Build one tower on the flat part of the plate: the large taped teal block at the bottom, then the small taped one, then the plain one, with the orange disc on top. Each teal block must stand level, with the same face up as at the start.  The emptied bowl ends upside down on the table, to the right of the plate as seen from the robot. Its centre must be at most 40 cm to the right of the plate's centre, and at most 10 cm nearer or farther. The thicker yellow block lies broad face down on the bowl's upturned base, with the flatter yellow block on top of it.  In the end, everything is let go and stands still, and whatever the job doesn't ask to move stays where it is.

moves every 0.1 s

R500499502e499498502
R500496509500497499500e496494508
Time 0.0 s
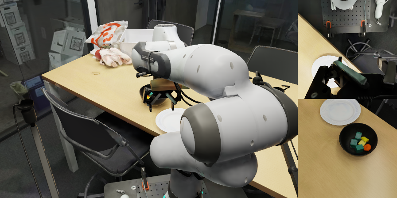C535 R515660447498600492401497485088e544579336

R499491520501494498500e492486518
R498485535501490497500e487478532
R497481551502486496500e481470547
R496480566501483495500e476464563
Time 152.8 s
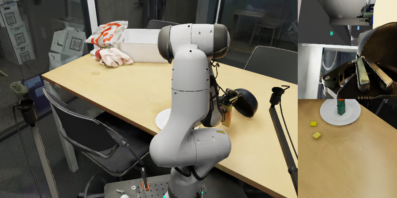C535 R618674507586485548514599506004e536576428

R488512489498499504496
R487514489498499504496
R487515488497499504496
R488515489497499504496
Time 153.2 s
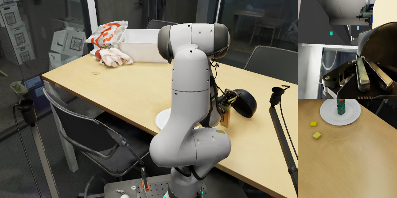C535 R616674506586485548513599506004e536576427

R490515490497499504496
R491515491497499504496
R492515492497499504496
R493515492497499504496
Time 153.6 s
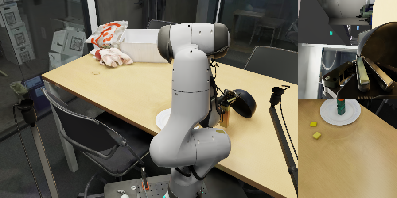C535 R615674505586486549513599506004e535575427

R494515493497499504496
R495515493497499504496
R495515494497500503496
R495515494497500503496
R495515494497500503496
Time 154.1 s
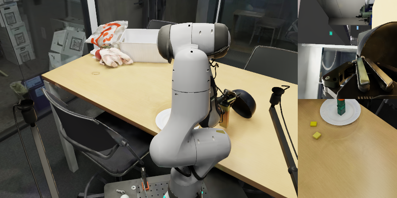C535 R615674505586486549513599506004e535575426

R496515494497499503496
R496515495497499503496
R496516495497499503514
R496518495497499503505
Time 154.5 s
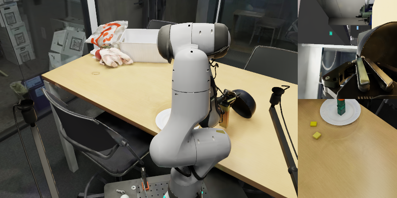C535 R614675504586487549512599506009e535575426

R495519494497499503500
R497514496499500502495
R497512497
R495509497
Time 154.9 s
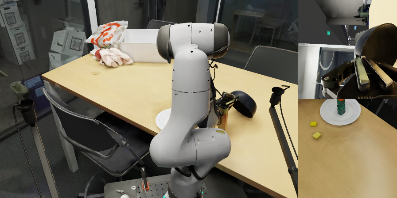C535 R613678502587489549511599504009e535575426

R493507497500499502500
R491505496
R491503496
R491500495
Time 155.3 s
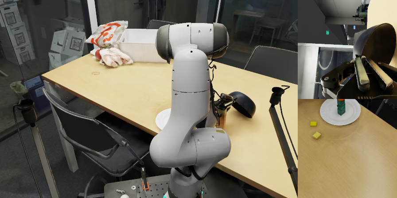C535 R610679502586490549509600503010e534575426

R491498494
R490497493
R490496493501500501500
R491495493
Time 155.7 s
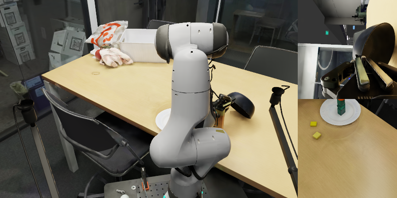C535 R608680500587491549509600503010e534575425

R493495495
R496496497
R497496498
R498496499
